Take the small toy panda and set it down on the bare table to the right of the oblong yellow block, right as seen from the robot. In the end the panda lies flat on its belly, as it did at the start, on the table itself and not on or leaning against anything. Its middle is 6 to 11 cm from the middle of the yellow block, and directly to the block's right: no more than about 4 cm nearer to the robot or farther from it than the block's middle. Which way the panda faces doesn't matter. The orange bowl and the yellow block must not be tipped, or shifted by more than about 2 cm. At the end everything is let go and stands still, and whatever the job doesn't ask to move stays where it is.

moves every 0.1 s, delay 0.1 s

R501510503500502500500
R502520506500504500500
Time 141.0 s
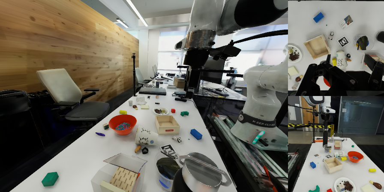C521 R545534344496600502469501405088e663435349

R504533510500508500491
R505542514499512499491
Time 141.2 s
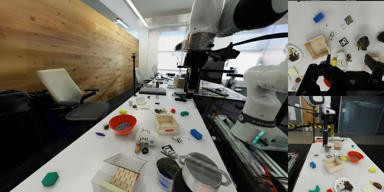C521 R546537344496600502468501405087e663435349

R505546516499513499493
R505548516499515499490
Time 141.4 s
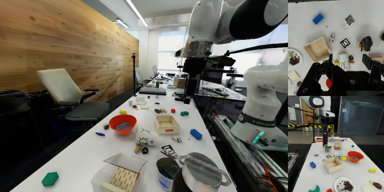C521 R547543346497600502463501407079e661434349

R504548515499516500490
R504548514499517500493
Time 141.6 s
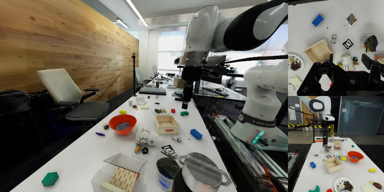C521 R547550349498600501457500410072e657434350

R503536510500514500500
R503536509500514500491
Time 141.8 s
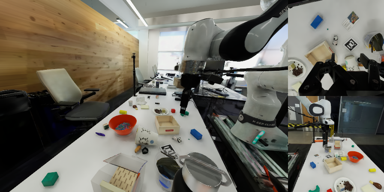C521 R548557351498600501450500413069e654433350

R502538509500514500491
R503543511500516500493
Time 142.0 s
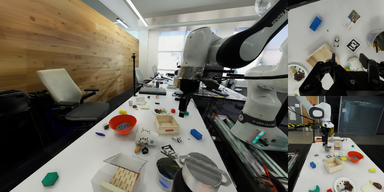C521 R549562352498600501445500416063e650433351

R503536510500512499500
R503536510500511499491
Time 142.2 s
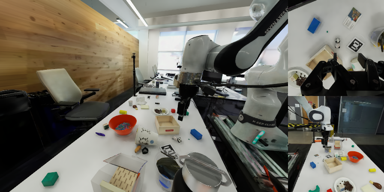C521 R549568353498600500439499421059e646433351

R501533509500509499491
R501531508501509500494
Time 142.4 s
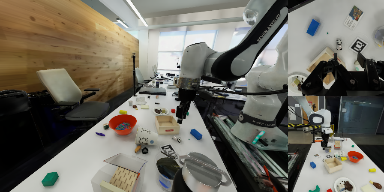C521 R550573354499600500435499424053e641433353

R501528507501508500500
R501524505501506500500
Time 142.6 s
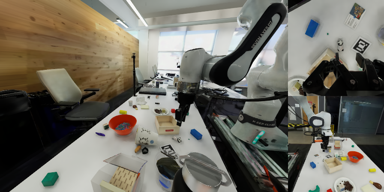C521 R550577355499600500433500426050e638434354

R500517504500505500500
R500513503501503500500
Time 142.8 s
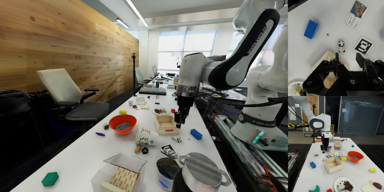C521 R550581356500600500431500428050e634434355

R500511503
R499510503
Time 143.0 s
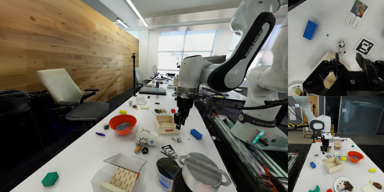C521 R550583356500600500430500429050e632435356

R499510503
R500511503
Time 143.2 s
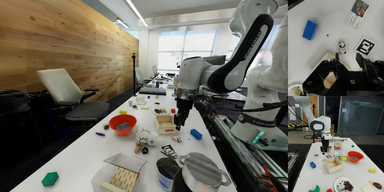C521 R550585356500600500430500429050e630435356

R500511503
R500508503
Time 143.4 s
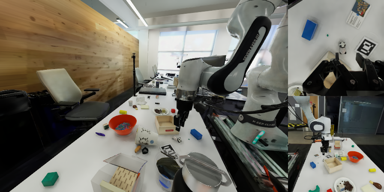C521 R550586356500600500430500429050e629435357

R500505502
R499502502
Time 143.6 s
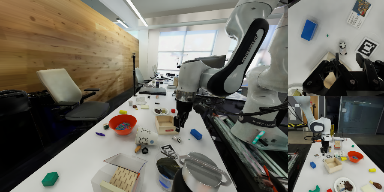C521 R550587356500600500430500429050e627436357

R499500502
R499500503
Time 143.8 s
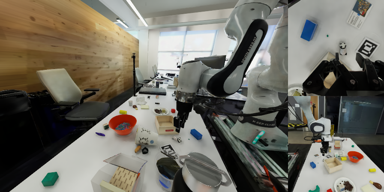C521 R550588356500600500430500429050e627436358

R499500503
R499500502
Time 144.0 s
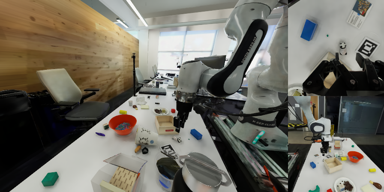C521 R550588356500600500429500429050e627436358

hold
hold
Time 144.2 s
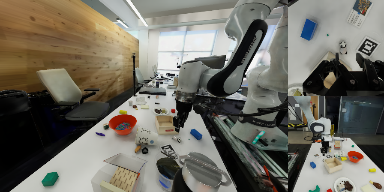C521 R550588357500600501429500429050e627436358

hold
hold
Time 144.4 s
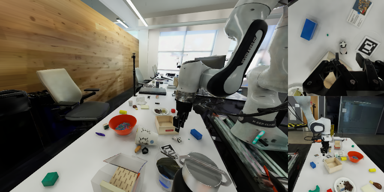C521 R550588357500600501429500430050e627436358

R500510500
R499520500
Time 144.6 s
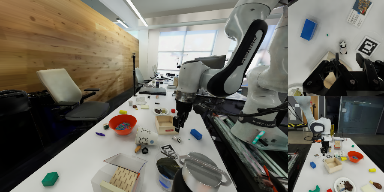C521 R550588357500600501429500430050e627436358

R500526500
R501528500
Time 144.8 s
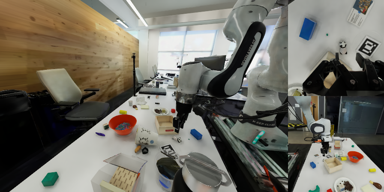C521 R550589357499600502429500429050e625436358

R501525501
R500521502
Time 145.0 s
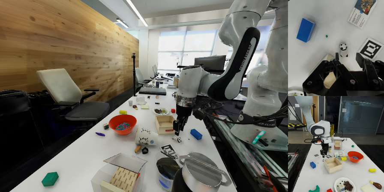C521 R550593356499600501429500429050e621438360

R498519502
R497517502
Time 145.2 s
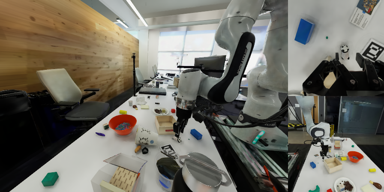C521 R551597357499600501429500429050e617439362

R496516501
R496515500
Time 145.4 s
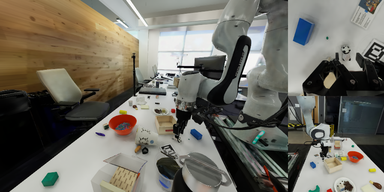C521 R551600357499600501429500430050e615440363

R496513499
R497512499
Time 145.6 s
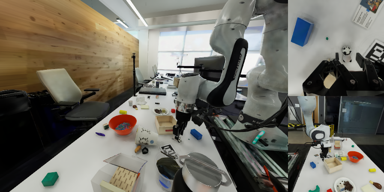C521 R551602357499600500429500430050e613441364

R498511500
R499510501
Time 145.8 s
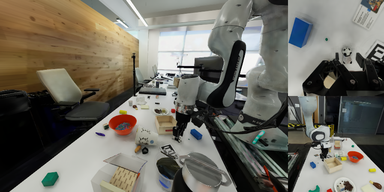C521 R551603357499600500429500430050e611442365

R499508501
R498505501
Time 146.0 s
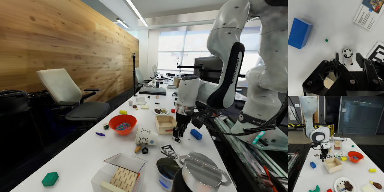C521 R552605357500600500429500430050e610443365

R497503501
R496501501
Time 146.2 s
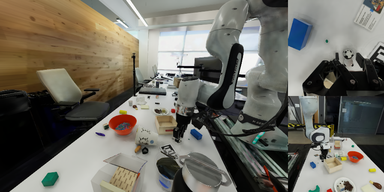C521 R552606357500600500429500430050e609444365

R496501501
R497501501
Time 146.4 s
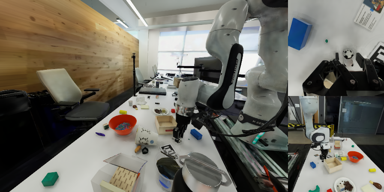C521 R552606357500600500429500430050e609444365

hold
hold
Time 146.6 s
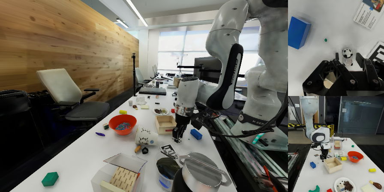C521 R551606357499600501429500430050e608444364

hold
hold
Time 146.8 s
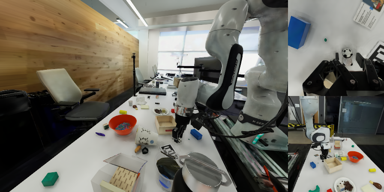C521 R551606357499600501429500430050e608444364

hold
hold
R501499500500500500460
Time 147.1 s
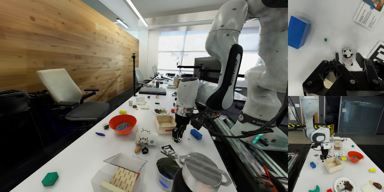C521 R551606357499600501429500430050e608444364

R501499500500500500460
R501499500500500500460
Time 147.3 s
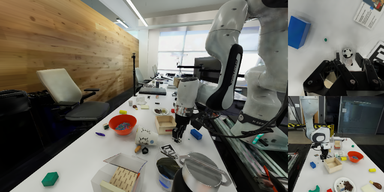C521 R551606357499600501429500430047e608444364

R501499500500500500463
R501499500500500500473
